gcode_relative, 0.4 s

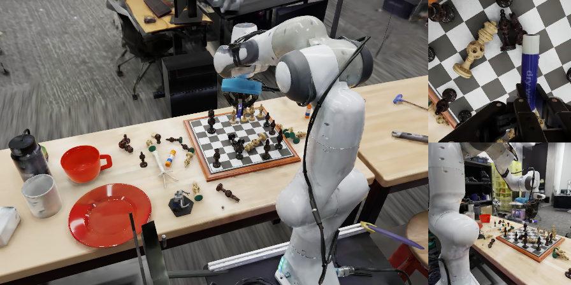R 550 9 153, -2 1 -100, 49 87 0, 16. Camera -514 458 965, 73 -24 -64, -31 -95 0

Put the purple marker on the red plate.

G91 G1 X-21.1 Y55.7 Z2.8 A-0.1 B-0.2 C-1.2 S0.0
